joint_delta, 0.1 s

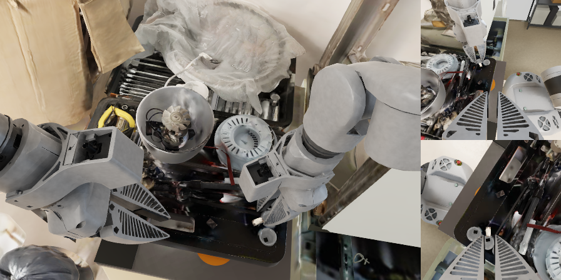R joints 24 -38 -97 -101 4 -47 66, 479 -97 25, -1 5 -100, 96 27 0, 19. L joints 10 67 47 -116 -23 31 -70, 427 103 144, -5 -58 -81, -100 9 0, 19. Camera 250 102 628, 54 -15 -83, -11 -99 11

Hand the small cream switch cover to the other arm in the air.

R522506464507540506466499 L500500500500500500500501
